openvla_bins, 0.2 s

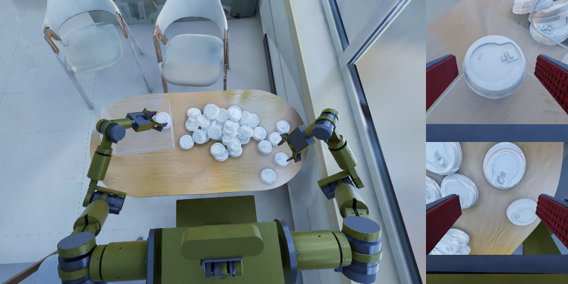R 349 51 1169, -22 41 88, 39 87 -31, 81. L -277 -125 1270, 49 -18 85, 69 68 -25, 81. Camera 1234, -1 -33 -94

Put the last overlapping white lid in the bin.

128 128 128 128 128 128 255 124 138 113 125 127 130 255
